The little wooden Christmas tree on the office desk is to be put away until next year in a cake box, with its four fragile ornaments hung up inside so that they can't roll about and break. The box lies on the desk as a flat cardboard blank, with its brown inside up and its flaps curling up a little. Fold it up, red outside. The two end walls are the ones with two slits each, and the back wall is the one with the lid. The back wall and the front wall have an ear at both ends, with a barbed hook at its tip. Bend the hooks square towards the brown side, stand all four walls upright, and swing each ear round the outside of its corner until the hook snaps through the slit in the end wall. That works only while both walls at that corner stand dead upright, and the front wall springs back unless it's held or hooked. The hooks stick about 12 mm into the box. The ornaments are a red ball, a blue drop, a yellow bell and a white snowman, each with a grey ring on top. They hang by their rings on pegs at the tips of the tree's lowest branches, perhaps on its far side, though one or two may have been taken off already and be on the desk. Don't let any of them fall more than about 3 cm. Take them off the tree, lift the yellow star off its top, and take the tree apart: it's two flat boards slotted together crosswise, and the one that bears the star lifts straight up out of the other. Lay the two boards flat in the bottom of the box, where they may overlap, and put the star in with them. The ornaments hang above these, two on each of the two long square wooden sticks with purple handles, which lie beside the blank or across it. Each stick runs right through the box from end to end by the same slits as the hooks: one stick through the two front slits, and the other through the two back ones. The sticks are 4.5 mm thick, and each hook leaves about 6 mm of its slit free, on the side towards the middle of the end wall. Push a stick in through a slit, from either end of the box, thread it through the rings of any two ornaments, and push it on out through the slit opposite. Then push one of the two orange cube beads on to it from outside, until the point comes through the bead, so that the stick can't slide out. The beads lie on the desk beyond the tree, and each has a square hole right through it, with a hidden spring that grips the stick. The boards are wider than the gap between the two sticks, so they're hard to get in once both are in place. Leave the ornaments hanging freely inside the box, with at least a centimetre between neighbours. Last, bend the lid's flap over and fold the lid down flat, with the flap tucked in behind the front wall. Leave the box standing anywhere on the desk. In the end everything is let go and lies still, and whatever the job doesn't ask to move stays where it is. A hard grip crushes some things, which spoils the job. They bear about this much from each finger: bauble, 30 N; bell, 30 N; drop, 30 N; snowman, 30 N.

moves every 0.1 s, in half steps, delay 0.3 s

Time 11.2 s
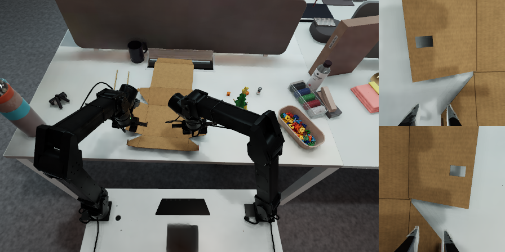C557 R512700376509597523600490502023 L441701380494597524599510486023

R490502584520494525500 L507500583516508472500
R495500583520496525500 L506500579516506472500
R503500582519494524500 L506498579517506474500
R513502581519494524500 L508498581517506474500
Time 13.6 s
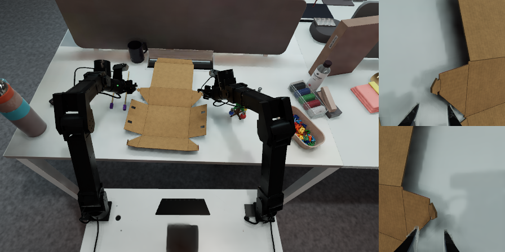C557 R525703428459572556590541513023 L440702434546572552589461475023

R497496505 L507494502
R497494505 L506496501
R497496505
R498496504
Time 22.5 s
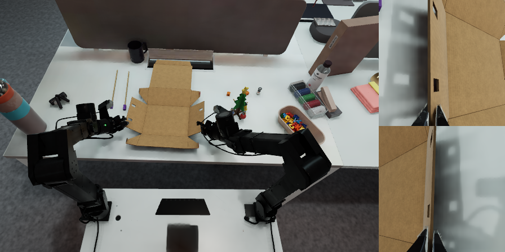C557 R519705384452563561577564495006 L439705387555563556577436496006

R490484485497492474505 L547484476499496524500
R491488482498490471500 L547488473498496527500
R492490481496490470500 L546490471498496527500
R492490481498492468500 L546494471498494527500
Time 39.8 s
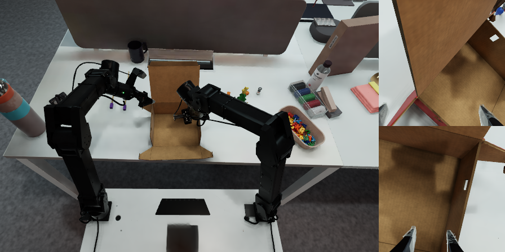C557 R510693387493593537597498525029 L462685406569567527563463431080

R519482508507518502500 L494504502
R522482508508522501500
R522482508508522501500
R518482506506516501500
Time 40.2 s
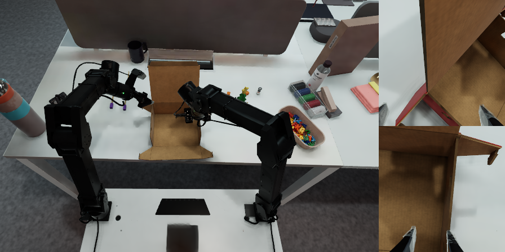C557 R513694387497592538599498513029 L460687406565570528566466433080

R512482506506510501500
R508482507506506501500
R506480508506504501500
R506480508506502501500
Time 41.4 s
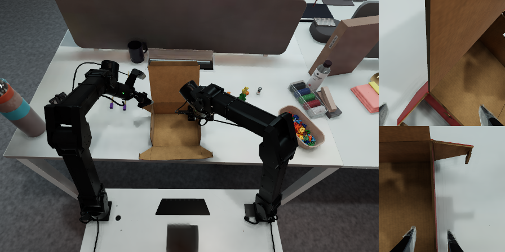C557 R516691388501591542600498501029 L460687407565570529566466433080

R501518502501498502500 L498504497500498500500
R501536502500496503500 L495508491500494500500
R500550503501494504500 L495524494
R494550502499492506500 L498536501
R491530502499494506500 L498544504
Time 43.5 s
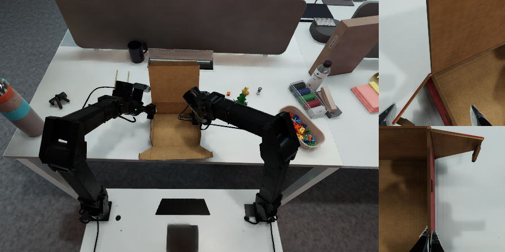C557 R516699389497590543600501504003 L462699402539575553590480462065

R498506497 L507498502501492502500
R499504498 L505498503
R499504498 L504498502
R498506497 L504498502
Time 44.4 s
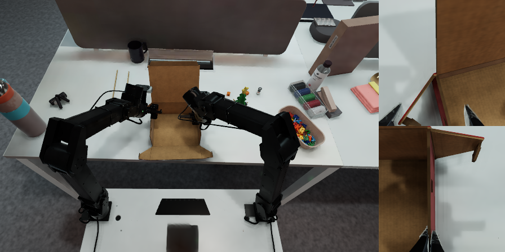C557 R516699389497590543600501504003 L462700402524577559596487477054

R499504498 L504498502
R499504498 L504500502
R499504498
R499504498
R498504497
R499504498
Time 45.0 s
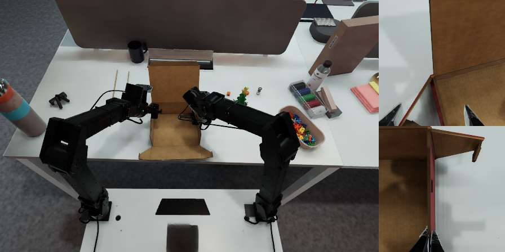C557 R516699389497590543600501504003 L462699402525577559596487477054

R499504498
R499504498 L498500504498488504500
R499504498 L495500509497478510500
R500504497 L492502512498470514500
R500504497 L486504511498468517500
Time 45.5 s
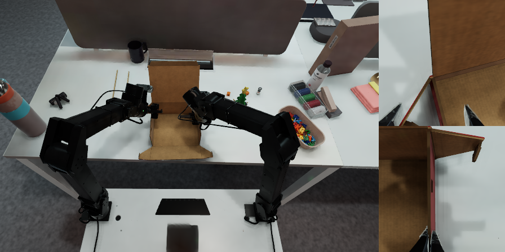C557 R516699389497590543600501504003 L463699402525577559596486477054

R499504498 L483504511498468517500
R499504498 L480502511496466518500
R499504498 L485504504497476512485
R500504497 L492504496496486508485
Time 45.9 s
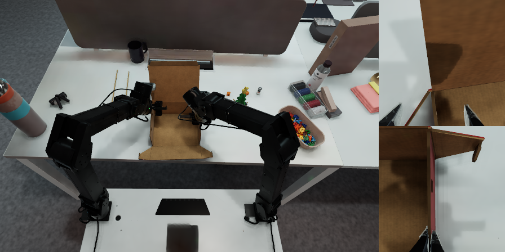C557 R516699389497590543600501504003 L464699405511578562599493491054

R498504497 L493504495498494504481
R499504498 L502504493497498502488
R499504498 L501504492498498501484
R499504498 L501506492498498501490
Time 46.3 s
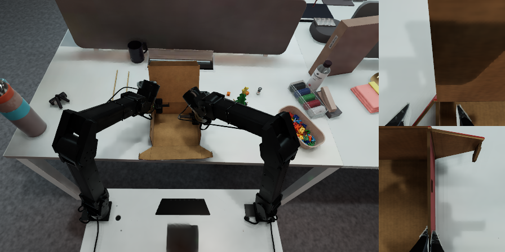C557 R516699389497590543600501504003 L463699407499578562600499503035

R500504497 L501506492498500501488
R500504497 L504506492497502500493
R500504497 L507506492497502500482
R499504498 L508506491497502500486
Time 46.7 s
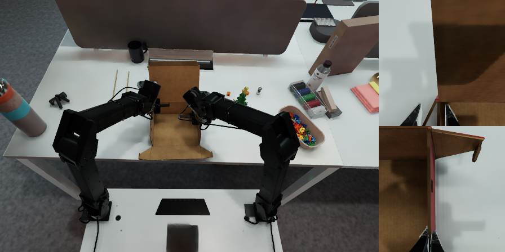C557 R516699389497590543600501504003 L462699407497578563600500505018

R500504497 L501504492496500501495
R500504497 L498504494
R500504497 L499506493
R500504497 L499504493
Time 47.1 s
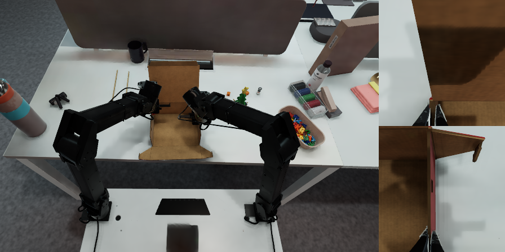C557 R516699389497590543600501504003 L464699406498578563600499504005

R500504497 L499504493
R500504497 L499506493
R500504497 L499504493
R500504497 L498504494
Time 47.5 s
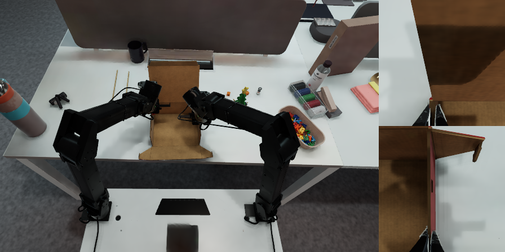C557 R516699389497590543600501504003 L464699406498578562600499504005

R500504497 L499504496
R500504497 L499504496
R500504497 L499504496
R500504497 L499504496
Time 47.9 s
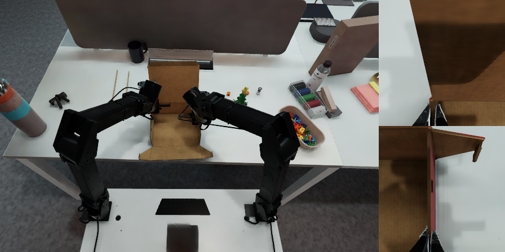C557 R516699389497590543600501505003 L463699406498578562600499505005

R502504499 L499504496
R500504497 L499504496
R500504497 L500504497
R500504497 L500504497
R500504497 L500504497
R500504497 L500504497
R500504497 L500502497
R500504497
R500504497
R500504497
R500504497
R500504497
R500504497497500500528
R500504497497500500528
R503498500500502500520
R503486508
R503486508
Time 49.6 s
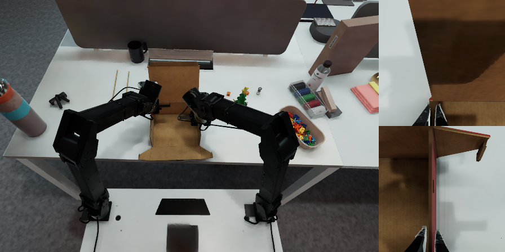C557 R516701388497591541600501505018 L464699406498579561600499504005

R502488506
R504492505
R504472502
R503450500
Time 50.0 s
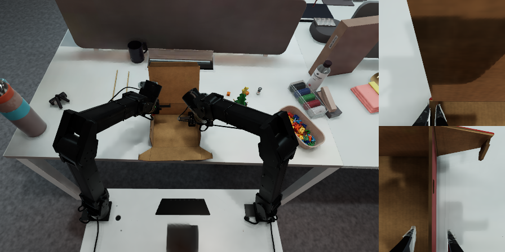C557 R516701388497591541600501505029 L464699406498579561600499503005

R503438500
R504444499
R507468509501486504540
R509484521504472515540
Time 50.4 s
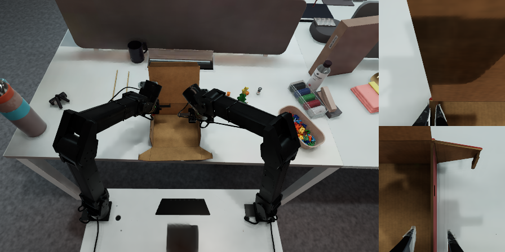C557 R516693389496590543600502504029 L464699406498579561600499503005

R502496529506460521537
R499498534507458522518
R493500533509456524507
R493498533509454524500
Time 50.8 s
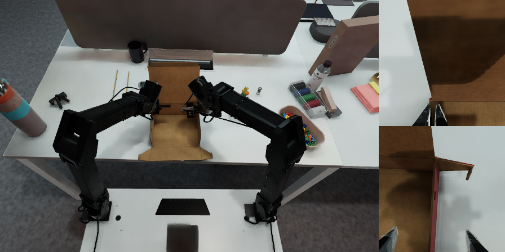C557 R519689393486589543599508515072 L464699406498579561600499503005

R495498532510454525500
R495498532510454525500
R492504519505470516500
R491502515506472513500
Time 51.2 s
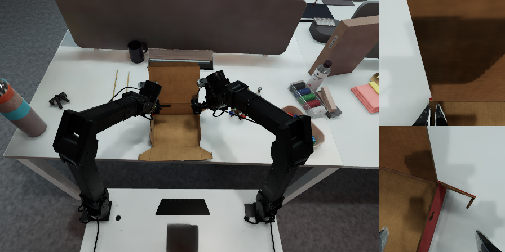C557 R520688398466584542591519536079 L464699406498579561600499503005

R491498517507472515500
R493498521505470516500
R494498512504480512500
R491498505503482510500
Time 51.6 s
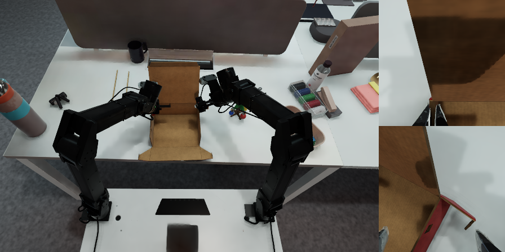C557 R520689402451579536581526552079 L464699406498579561600499503005

R489500506503480513500
R494500512503478513500
R494500512503478513500
R493500508501480512500
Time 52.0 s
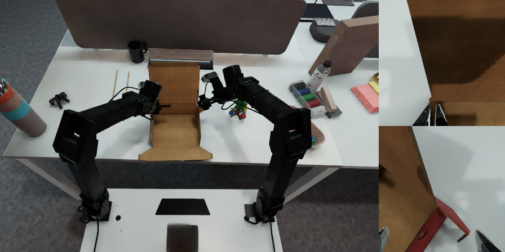C557 R521689406441574532572530562079 L464699406498579561600499503005

R493500501502486509500
R493500495499492506500
R491498495501494504500
R493500495500496503500
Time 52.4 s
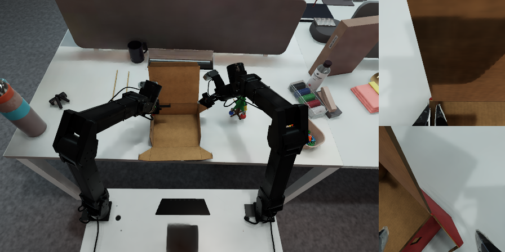C557 R521689409435571528565533568079 L464699406498579561600499503005

R492500496498496504500
R492500496498496504500
R493500495
R496500498
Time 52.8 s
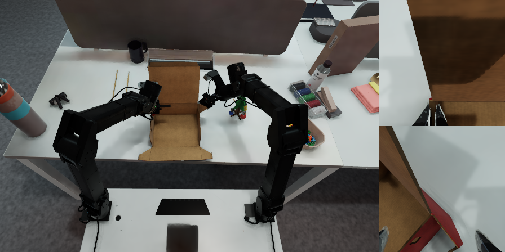C557 R521689408435570528565533569079 L464699406498579561600499503005

hold
hold
hold
hold
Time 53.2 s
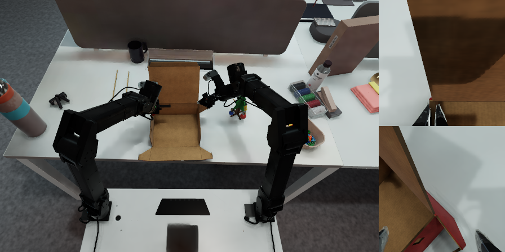C557 R521689408433570527563534570079 L464699406498579561600499503005

hold
R499516496
R498534494
R497544492
R498540497
R498524501
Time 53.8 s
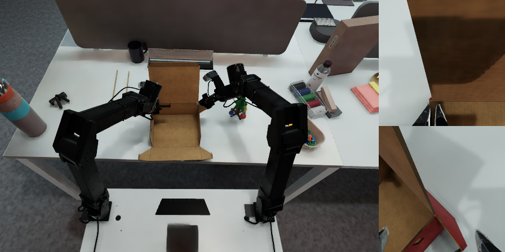C557 R520692407433570526563535570079 L464699406498579561600499503005

R493512495504508499491
R490506487505512496491
R492500486505514496495
R493496495506522495500
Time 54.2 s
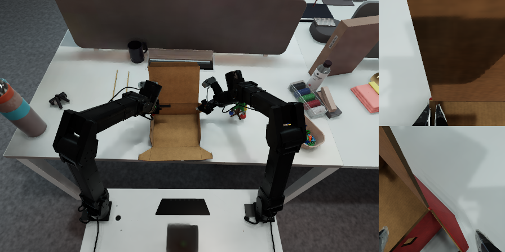C557 R520697406433570526563535570078 L464699406498579561600499503005

R492498496507532492500
R492500499507536489492
R494500502507538489492
R497498505507538489495
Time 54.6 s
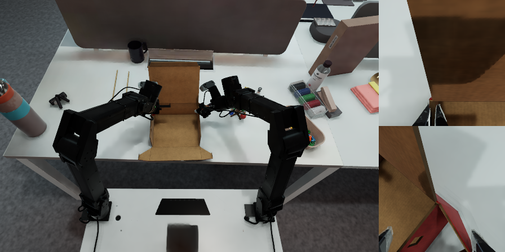C557 R518699403439572534571530564071 L464699406498579561600499503005

R498498504507538489500
R501498504506540488489
R502498506506540488489
R504496505505526493493
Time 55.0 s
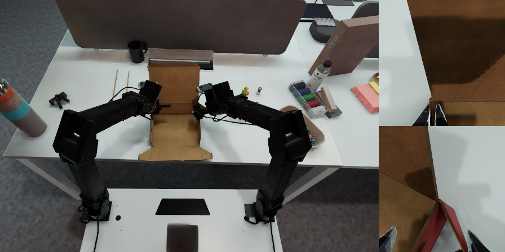C557 R516700402456575549586520546064 L464699406498579561600499503005

R502494503503514498500
R504494505503506500500
R504494505
R504496505
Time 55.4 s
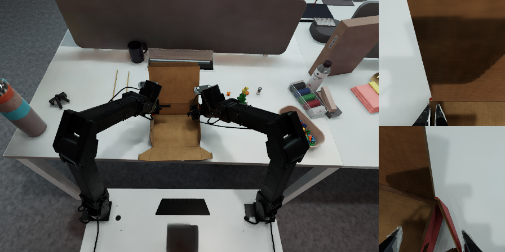C557 R516700402469576556593514533053 L464699406498579561600499503005

R504496505
R502496503
R502496503
R502498503
hold
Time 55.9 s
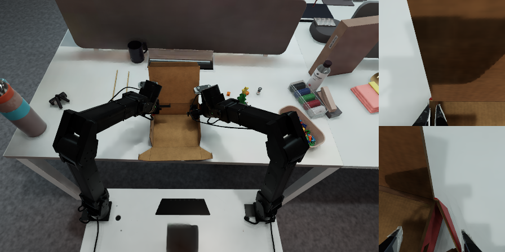C557 R516700403469576557594514532053 L464699406498579561600499503005

hold
R502500506499512496500
R504498512500522490500
R506500513499528486500
R510506513498530484500
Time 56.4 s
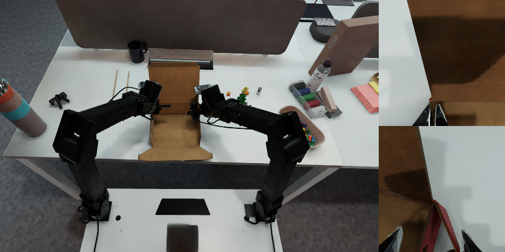C557 R517700403470576558594513531053 L464699406498579561600499503005

R510506513496530485500
R510506513496530485500
R505506506497520490485
R497508500497510492485
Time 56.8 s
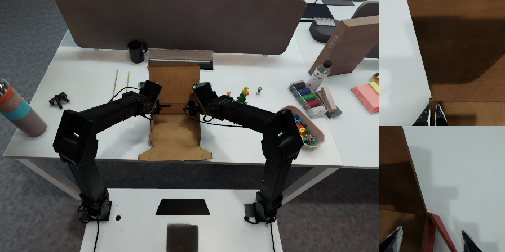C557 R517698406488577563599505513053 L464699406498579561600499503005

R495506497498504497481
R495504497499502498488
R496506495499500498484
R494506492497498500490
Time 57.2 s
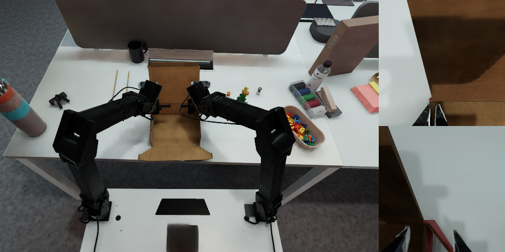C557 R517698407497578563600501504035 L464699406498579561600499503005

R491508492496496501488
R488508492496496501493
R485508491496496501482
R488508492496496501485
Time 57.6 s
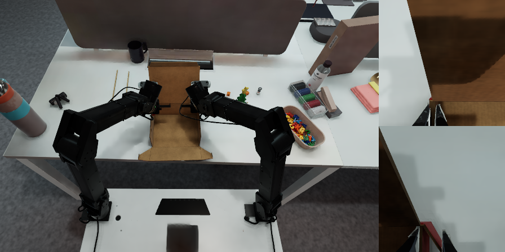C557 R517698408499577564600499503019 L464699406498579561600499503005

R495508494497498500494
R496510495497498500495
R496508495497498500495
R496508495497498500495
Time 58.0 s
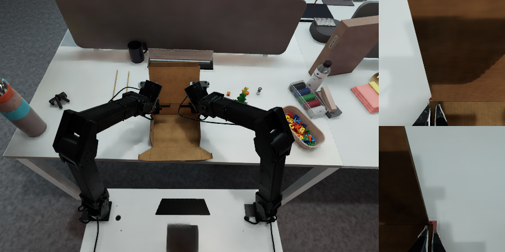C557 R516698407498577564600500504005 L464699406499579561600499503005

R496508495
R496508495
R496508495
R496508495
R496508495
R496506495
R498506497
R499506496
R498506497
R498506497
R498506497
R498504497
R498504497
R498506497
R498504497
R498504497
R498504497497498500515 L498500501501498502516
R498504497497498500515 L498500501501498502516
R500502497497500500512 L498496504503498500512
R511482511507506499500 L500474516512498499500
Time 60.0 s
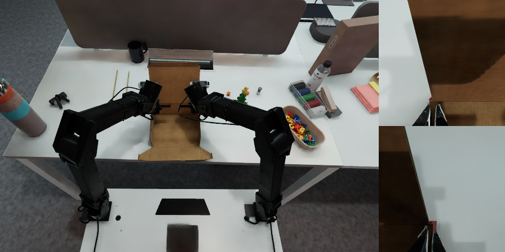C557 R516698407498577564600500504006 L464699405499579561600499503006

R512478516507506499500 L500474516512498499500
R510480513507504499500 L497480512507498499500
R506486508504504499500 L498490507
R502478503 L498478501
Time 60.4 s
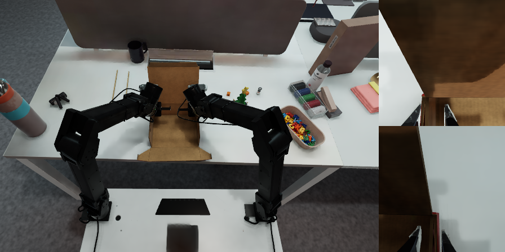C557 R514701405496580560600500506019 L464701404499581559600500503019

R501464502 L497466500
R502456499 L499456498
R502456496 L498458497
R502460493 L497460492
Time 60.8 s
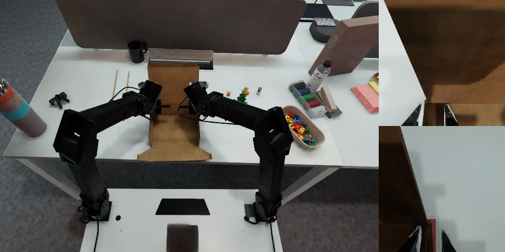C557 R515696407497578562600500504019 L464696406499579561600499503019

R502462493 L498460491
R501486463489500499506 L499478470502510506509
R502510435476500499506 L500494452506522511509
R502520432473498498500 L504502453507524512505
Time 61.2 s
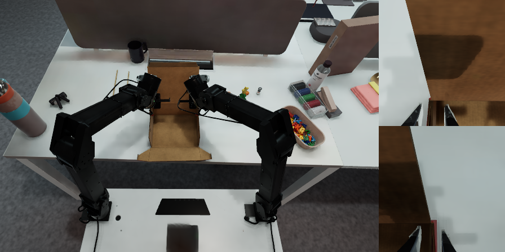C557 R515689407497578563600500504019 L464689406499579562600499503019

R503526429472498500500 L505500458509526511500
R502528422472500500500 L506500452510528513500
R499526424472500500500 L505500455507526512500
R500518454482500499500 L507500448510530513500
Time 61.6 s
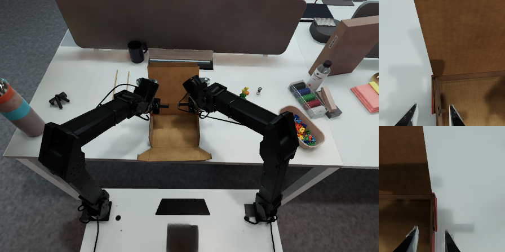C557 R516689397498585553600500504024 L464687397502576565600505491028

R502510480490500500500 L503502436511536514500
R501506492 L505502429511540517500
R501504492 L510502429511542517500
R502504493 L513506429511542517500
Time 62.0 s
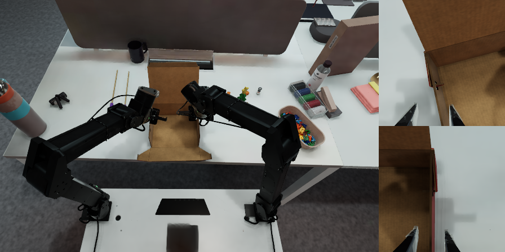C557 R516691388498590544600500504024 L464687388507573568596512476028

R501504494 L511508430512542516500
R499504496 L513512436512540516500
R500502497 L517514438512540518500
L519520444512540518500
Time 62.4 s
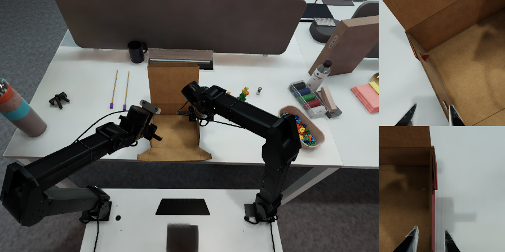C557 R516692388498591542600500505024 L464687372519568571585525453028

L519524447512540518500
L521530453512540518500
L525532457512540516500
L527534460512540516500
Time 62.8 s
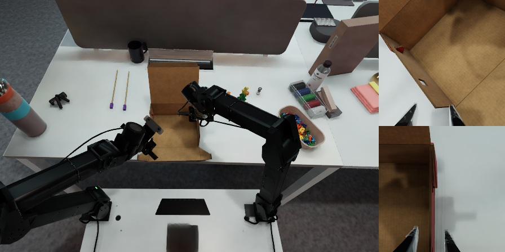C557 R516692387498591542600500505024 L467689362528565570570536438028

L532534460512540516500
L533536461512542516500
L533538461512542516500
L530534464512538516500
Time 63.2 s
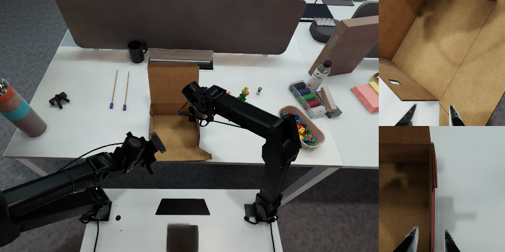C557 R516692387498591542600500505024 L471696353539563567546549426028

L528528468510534513500
L523524474507526509500
L515516483505518506500
L512512486504514505500
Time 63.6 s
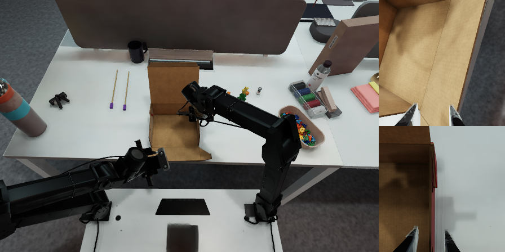C557 R516692387498591542600500505024 L475702347547563562526557422028

L512512486504514505500
L513516484504514505500
L512514486502514503500
L510512487502514503500
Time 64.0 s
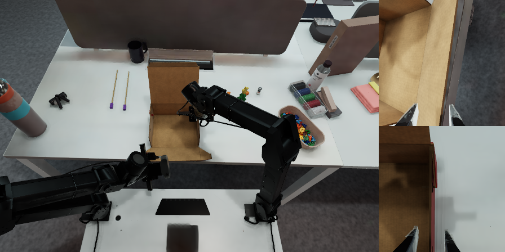C557 R516692387498591542600500505024 L477704344551562559515561422028

L512512486502514503500
L512514486501514504500
L508510491500508503500
L505506493
